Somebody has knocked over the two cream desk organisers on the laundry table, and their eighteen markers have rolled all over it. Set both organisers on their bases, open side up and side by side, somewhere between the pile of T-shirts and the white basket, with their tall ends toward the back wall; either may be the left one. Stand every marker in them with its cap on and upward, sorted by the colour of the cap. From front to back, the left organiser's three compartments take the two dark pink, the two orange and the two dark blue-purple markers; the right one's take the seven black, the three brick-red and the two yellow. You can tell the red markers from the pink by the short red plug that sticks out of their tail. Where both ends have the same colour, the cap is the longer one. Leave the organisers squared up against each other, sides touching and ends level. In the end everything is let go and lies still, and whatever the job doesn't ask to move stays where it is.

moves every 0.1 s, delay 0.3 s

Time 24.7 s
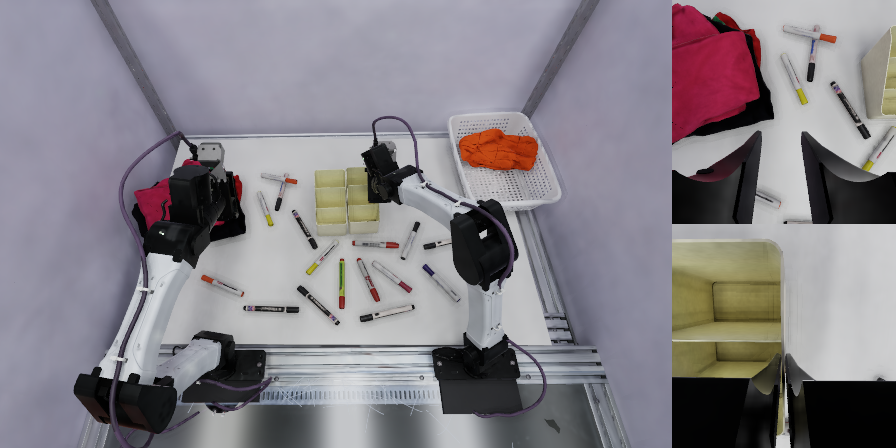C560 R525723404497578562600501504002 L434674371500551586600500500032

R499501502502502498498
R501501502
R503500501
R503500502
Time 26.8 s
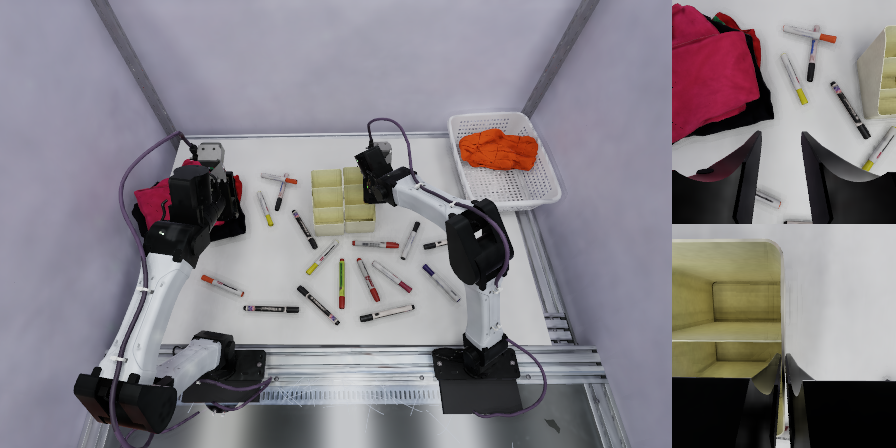C560 R524723404499577564600500502002 L434674371500551586600500500032

R498501495
R498501495
R499502495
R498502495
R498502495
R499502495
R499502496
R500502496
R500501496
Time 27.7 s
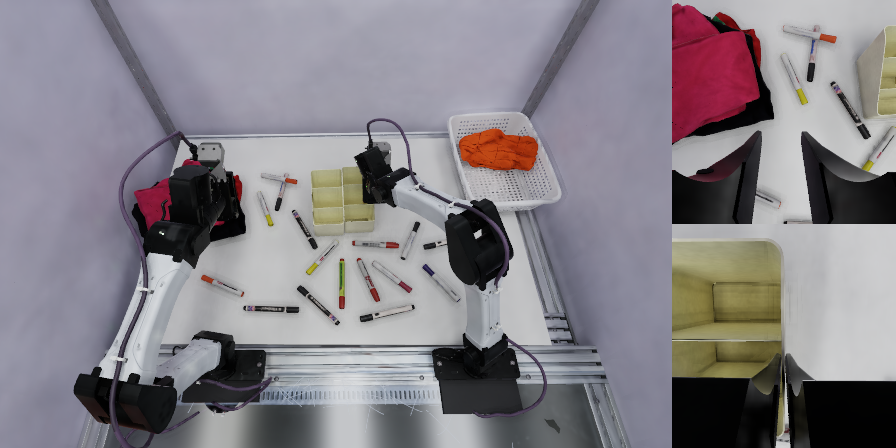C560 R523723405498576565600500502002 L434674371500551586600500500032

R500502496
R500502496
R501502496
R501501496
R500502496
R500502497
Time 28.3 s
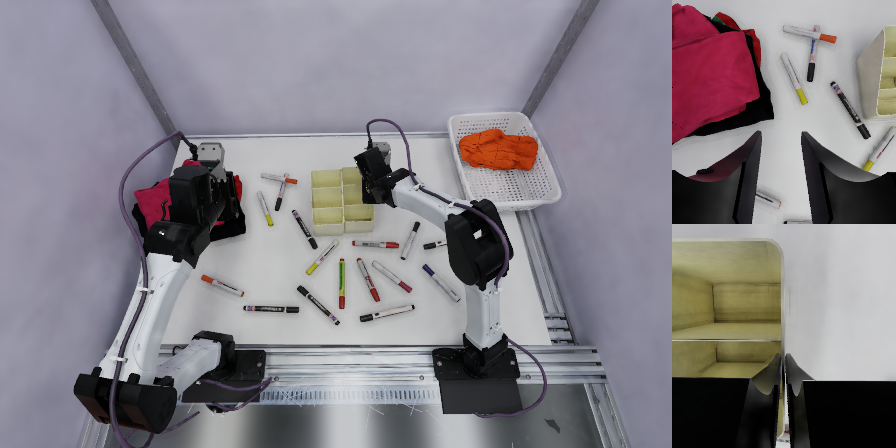C560 R523723405498576565600500503002 L434674371500551586600500500032

R501501497
R501501497
R502501496
R503501495500499500498
R500501495
R497501497
R497500500
R498500501
